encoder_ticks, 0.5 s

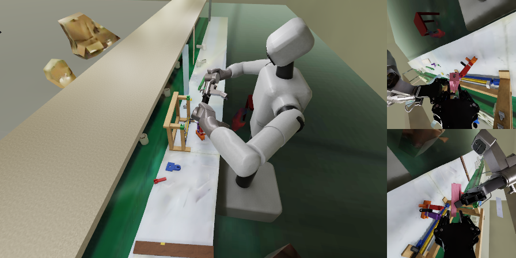R joints 42 55 -53 -112 -9 -20 48, 377 -21 191, 15 80 -58, 43 47 77, 29. L joints -95 51 105 -109 35 -40 -17, 357 10 198, 2 -69 -72, 37 68 -64, 22. Camera 303 798 906, 10 -70 -71, -99 -15 0
2524,2673,1448,772,1951,1824,2592,29,970,2627,3241,807,2443,1589,1858,22

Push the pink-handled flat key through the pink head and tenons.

2522,2665,1444,775,1942,1834,2588,0,971,2627,3241,808,2443,1589,1858,0
